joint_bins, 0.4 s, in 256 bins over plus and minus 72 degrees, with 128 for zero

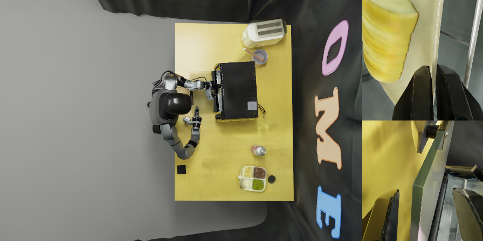R joints -49 -49 77 6 -60 -24 -28, 179 15 43, 3 96 -27, 2 27 96, 35. L joints -13 21 -15 -30 82 29 -55, 320 163 94, 84 5 -54, -54 -4 -84, 3. Camera 32 -99 1988, 2 2 -100, 100 4 2

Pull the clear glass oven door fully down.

128 128 128 128 128 128 128 109 125 129 129 128 127 128 123 57
